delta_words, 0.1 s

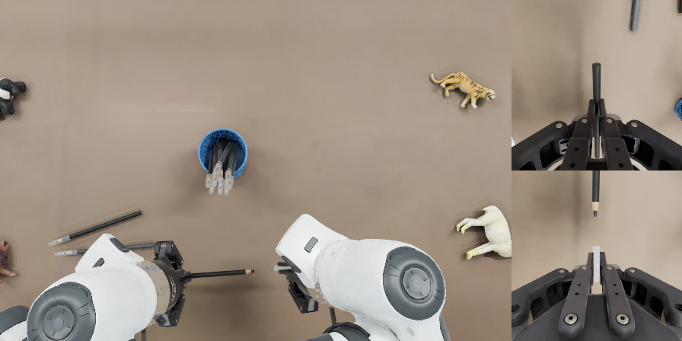R 59 782 -70, -31 95 -5, -9 2 100, 10. L -115 780 -86, 19 98 1, -7 0 100, 7. Camera 883, 1 99 12, 100 -1 0

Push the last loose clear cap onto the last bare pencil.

R left 10 up 9 away 5 tipaway 1 cw 1 tipleft 1 close 10 L right 5 up 2 away 9 ccw 1 tipleft 1 close 7
